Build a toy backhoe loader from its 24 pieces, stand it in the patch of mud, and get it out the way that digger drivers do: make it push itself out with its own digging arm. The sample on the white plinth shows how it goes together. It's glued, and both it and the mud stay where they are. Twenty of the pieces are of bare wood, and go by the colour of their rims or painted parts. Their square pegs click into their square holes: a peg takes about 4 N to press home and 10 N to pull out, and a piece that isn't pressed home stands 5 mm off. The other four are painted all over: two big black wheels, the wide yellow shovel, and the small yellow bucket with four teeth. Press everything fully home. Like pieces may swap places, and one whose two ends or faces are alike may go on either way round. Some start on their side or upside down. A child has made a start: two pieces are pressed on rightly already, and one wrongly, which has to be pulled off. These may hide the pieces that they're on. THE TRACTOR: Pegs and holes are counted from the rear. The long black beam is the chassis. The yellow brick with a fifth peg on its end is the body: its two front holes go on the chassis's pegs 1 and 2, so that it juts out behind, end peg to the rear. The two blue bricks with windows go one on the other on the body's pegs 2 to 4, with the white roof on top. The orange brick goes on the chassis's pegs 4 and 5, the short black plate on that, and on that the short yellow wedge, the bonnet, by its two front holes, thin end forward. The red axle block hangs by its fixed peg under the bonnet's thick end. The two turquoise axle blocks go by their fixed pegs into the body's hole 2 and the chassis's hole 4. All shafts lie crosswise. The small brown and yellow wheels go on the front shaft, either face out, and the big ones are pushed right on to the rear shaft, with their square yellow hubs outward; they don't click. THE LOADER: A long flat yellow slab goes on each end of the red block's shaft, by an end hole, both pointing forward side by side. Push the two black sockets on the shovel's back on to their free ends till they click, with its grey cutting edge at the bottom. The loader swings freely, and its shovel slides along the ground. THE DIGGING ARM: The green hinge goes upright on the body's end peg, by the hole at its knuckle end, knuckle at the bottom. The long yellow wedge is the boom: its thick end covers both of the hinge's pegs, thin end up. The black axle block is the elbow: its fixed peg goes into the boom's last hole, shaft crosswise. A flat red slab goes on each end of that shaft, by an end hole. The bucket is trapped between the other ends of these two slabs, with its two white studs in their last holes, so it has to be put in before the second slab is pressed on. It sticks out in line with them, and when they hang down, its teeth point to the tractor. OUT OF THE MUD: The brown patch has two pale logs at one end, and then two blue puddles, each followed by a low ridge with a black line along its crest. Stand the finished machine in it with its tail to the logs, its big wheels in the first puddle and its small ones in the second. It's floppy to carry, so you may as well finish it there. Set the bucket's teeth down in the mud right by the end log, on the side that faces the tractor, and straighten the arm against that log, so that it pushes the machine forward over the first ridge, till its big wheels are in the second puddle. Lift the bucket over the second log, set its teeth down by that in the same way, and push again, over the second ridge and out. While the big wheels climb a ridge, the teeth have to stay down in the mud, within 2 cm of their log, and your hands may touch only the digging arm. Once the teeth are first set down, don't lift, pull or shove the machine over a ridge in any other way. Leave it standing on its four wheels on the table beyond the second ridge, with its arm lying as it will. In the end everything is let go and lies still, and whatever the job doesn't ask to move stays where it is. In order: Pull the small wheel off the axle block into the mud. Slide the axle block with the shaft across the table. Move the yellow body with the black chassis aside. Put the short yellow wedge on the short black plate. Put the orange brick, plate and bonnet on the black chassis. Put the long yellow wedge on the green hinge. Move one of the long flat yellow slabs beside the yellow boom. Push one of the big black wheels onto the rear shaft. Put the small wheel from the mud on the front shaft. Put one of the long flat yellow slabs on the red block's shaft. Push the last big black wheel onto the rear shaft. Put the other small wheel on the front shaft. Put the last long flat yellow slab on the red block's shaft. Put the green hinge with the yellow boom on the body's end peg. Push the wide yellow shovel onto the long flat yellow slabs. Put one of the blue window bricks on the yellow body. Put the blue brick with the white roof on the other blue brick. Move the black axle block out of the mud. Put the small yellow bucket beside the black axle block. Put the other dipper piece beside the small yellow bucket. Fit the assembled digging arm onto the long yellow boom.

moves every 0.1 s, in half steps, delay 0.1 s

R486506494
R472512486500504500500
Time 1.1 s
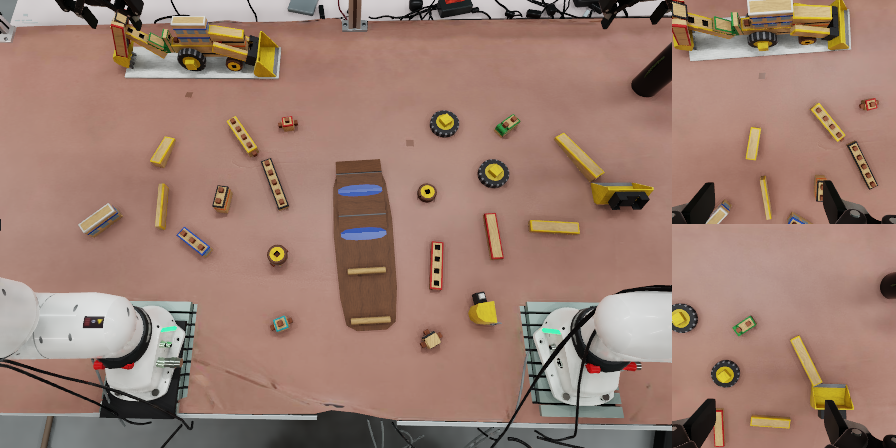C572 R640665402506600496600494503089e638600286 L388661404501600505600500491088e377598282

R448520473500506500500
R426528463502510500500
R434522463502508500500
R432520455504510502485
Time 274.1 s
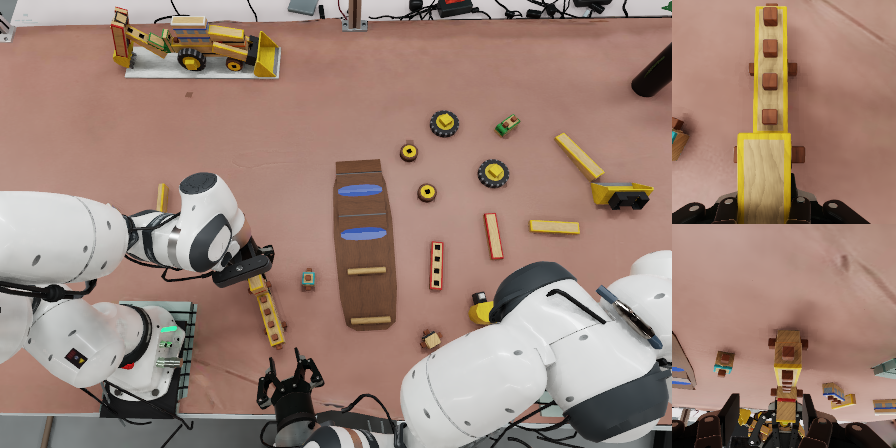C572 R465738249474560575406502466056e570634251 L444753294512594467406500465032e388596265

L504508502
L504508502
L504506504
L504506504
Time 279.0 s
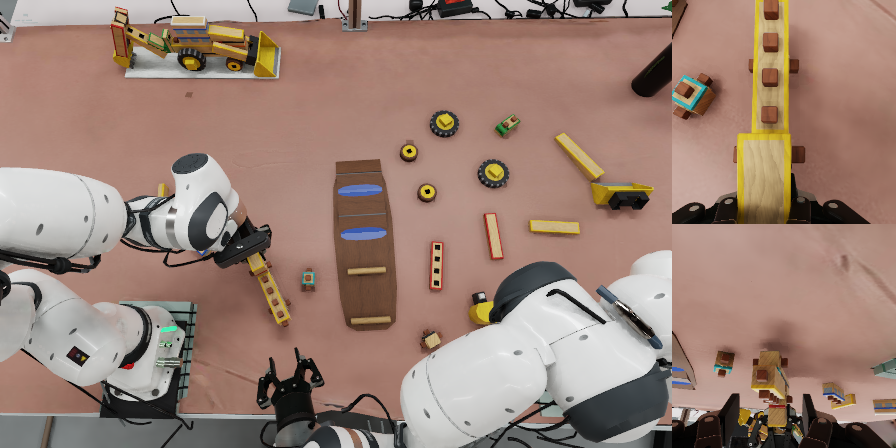C572 R465738249474560575406502466056e570634251 L443752306517594469411501454032e388596269

L475468558496474502490
L475472562494472502490
L475474574494468502490
L479478556494476502490
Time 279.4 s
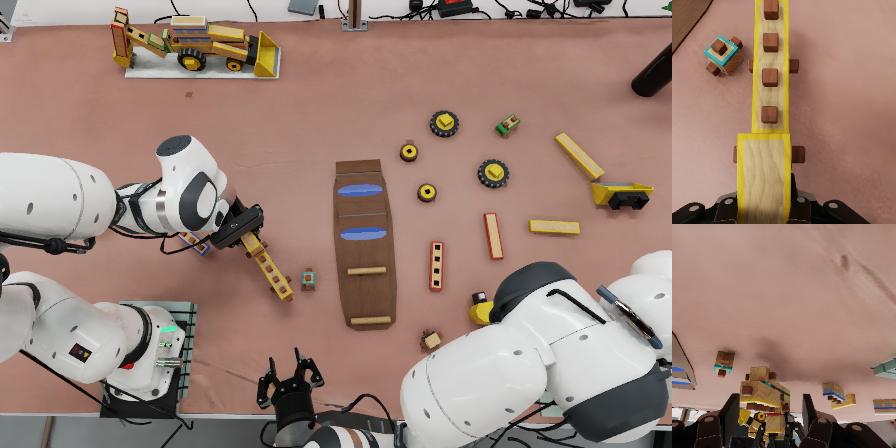C572 R465738249474560575406502466056e570634251 L440749318522594474420502440032e386596271

L481482560494474502490
L481484564492472504490
L481484576492468504490
L483484560494476502490
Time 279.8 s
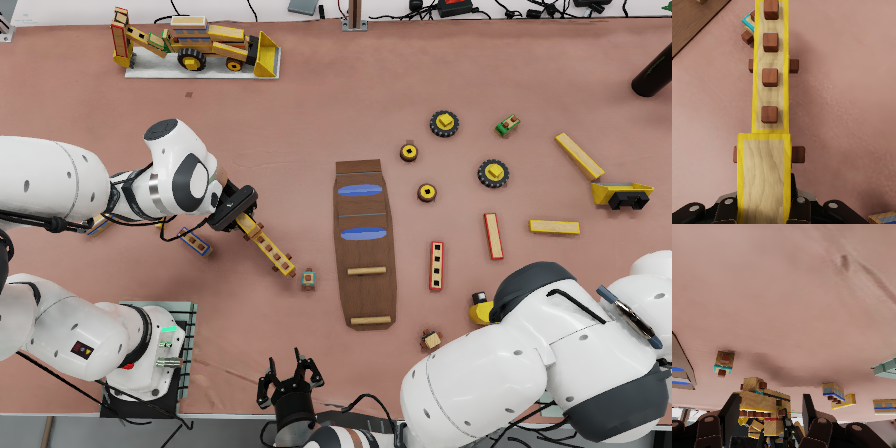C572 R465738249474560575406502466056e570634251 L436748329526594477430502429032e386597275

L483488562494476502490
L483490560494474502490
L485488560494474502490
L490488546494480502490
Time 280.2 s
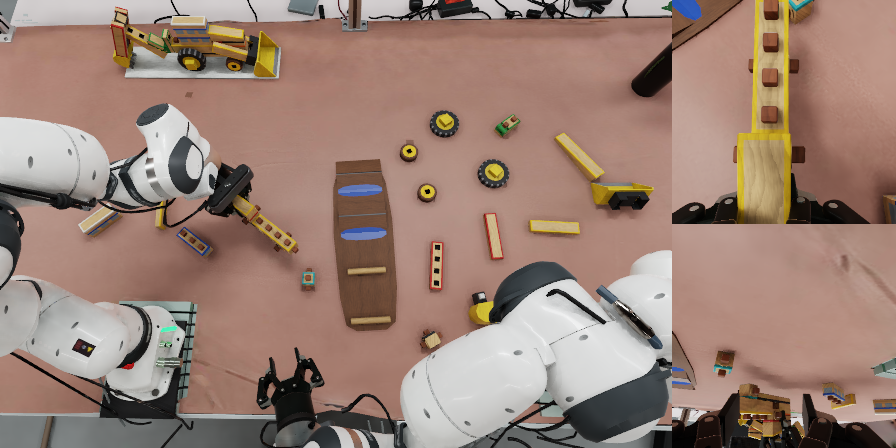C572 R465738249474560575406502466056e570634251 L434748340528594480439501420032e386598280

L494498536496484502490
L496506526496488502490
L496510520496490502490
L498508516496490500490
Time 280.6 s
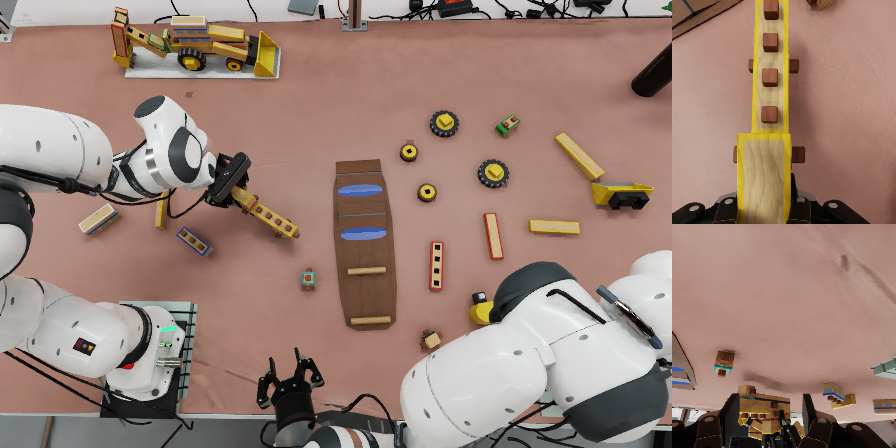C572 R465738249474560575406502466056e570634251 L432750346529594482445501416032e387599284

L502506512496492500490
L506502506496492498490
L508500502496494498490
L508496500498494498490
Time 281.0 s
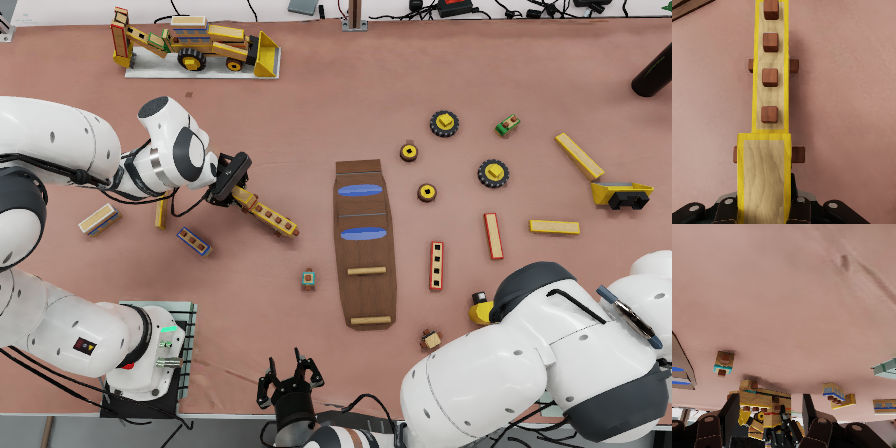C572 R465738249474560575406502466056e570634251 L431754348528594481447499415032e389601288

L510496500498496496490
L510498498498496496490
L510498498
L508498500
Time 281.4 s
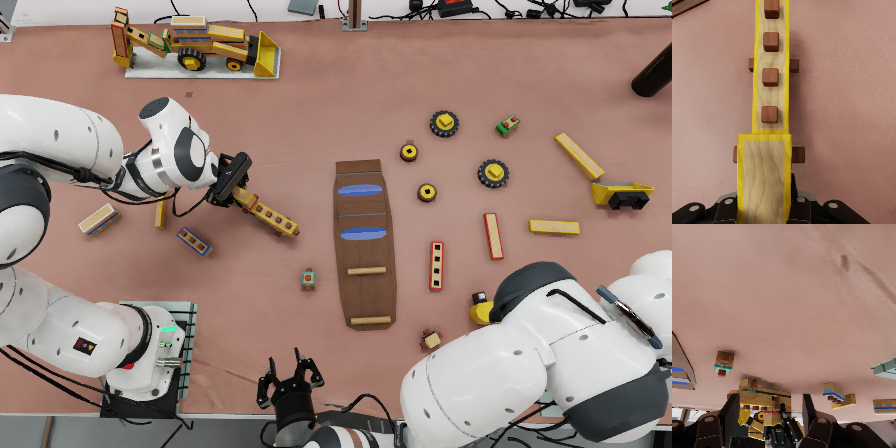C572 R465738249474560575406502466056e570634251 L431755348528594481448498415032e389601289

L510496500
L510496500
L510496500
L510496500
L508496498
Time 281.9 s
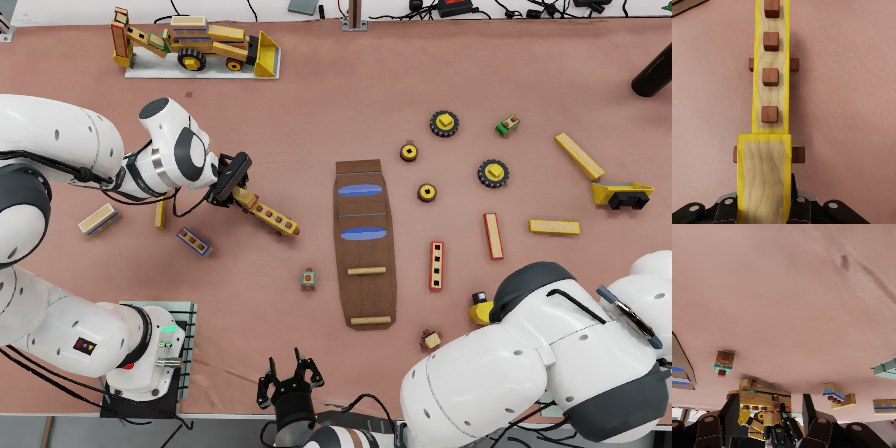C572 R465738249474560575406502466056e570634251 L431755348528594481449498414032e389601290

L508496498
L508496498
L506496498
L504496498
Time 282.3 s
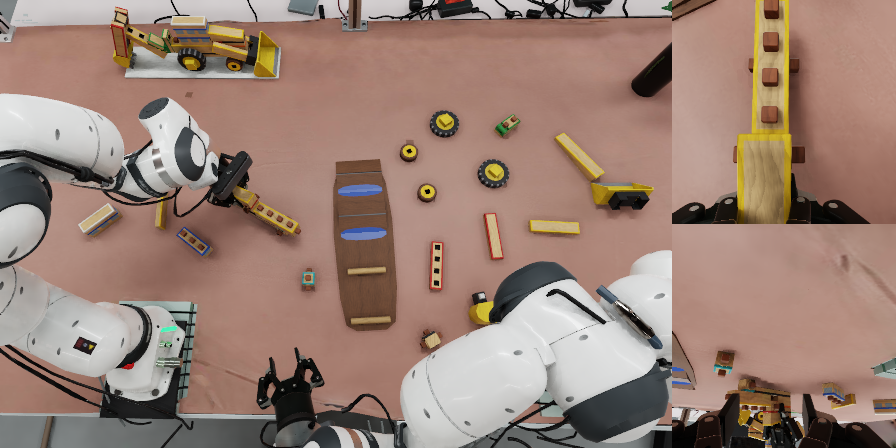C572 R465738249474560575406502466056e570634251 L431755348529594481449499414032e389602290

L502496498
L502496496
L502496496
L502496496
L500498498
hold
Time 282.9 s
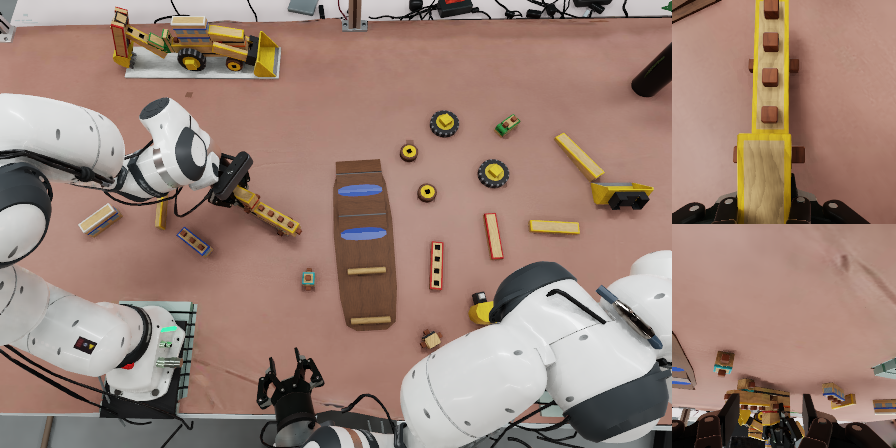C572 R465738249474560575406502466056e570634251 L432755348529594481449499414032e389602290

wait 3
L498496498500500500514
L498494500500500500512
L498494500500500500512
L498494500500500500508
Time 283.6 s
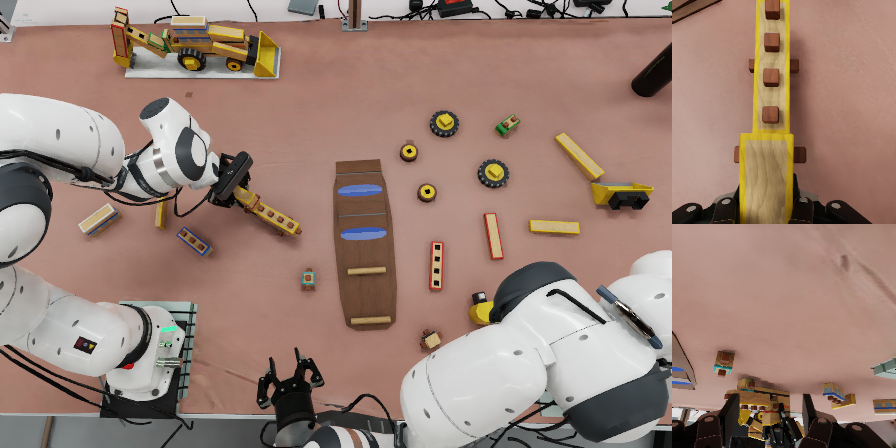C572 R465738249474560575406502466056e570634251 L432755348530594481449499414040e389602290

L494486500
L492480500
L486460504
L480442506
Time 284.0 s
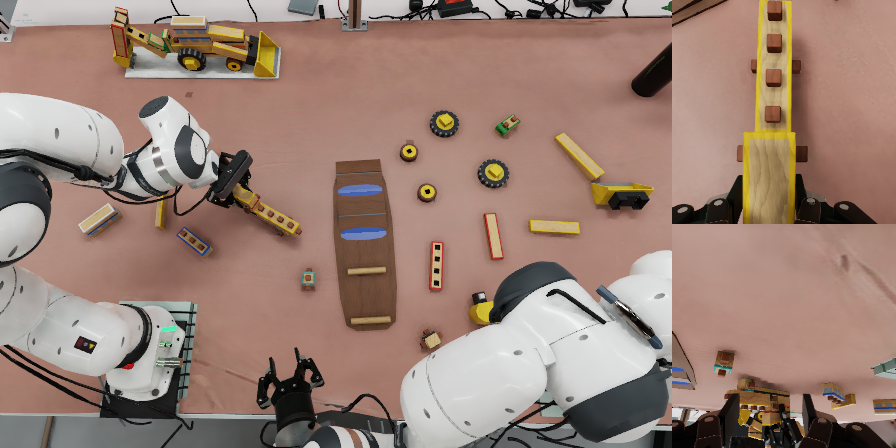C572 R465738249474560575406502466056e570634251 L432755349530593481449499414044e389602290

L474428508
L468422506
L472422502500496506500
L478426496500494506500
